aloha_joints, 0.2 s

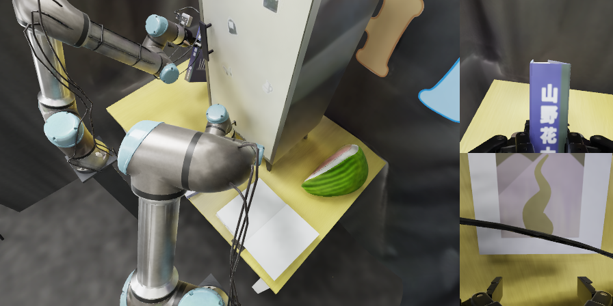R joints 121 -54 107 -152 -99 45, 482 23 64, 20 -5 -98, 24 97 0, 88. L joints 82 -68 117 -184 -78 167, 691 470 270, 72 10 -69, 16 -99 2, 34. Camera 63 -415 1064, 35 38 -86, 73 -68 0
[1.426, -1.193, 2.044, -3.210, -1.358, 2.916, 0.39, 2.116, -0.935, 1.873, -2.655, -1.721, 0.777, 1.00]

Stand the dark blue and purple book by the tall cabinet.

[1.496, -1.016, 2.026, -3.541, -1.514, 3.108, 0.00, 2.116, -0.935, 1.873, -2.655, -1.721, 0.777, 1.00]
